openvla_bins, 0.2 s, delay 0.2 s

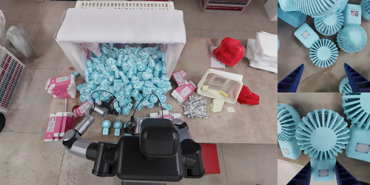R -92 354 1272, -35 36 86, 93 16 32, 43. L -221 163 1318, 27 11 96, 87 40 -29, 84. Camera 1348, 1 -41 -91

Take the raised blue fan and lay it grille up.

128 129 129 128 128 128 0 128 128 129 128 128 128 210
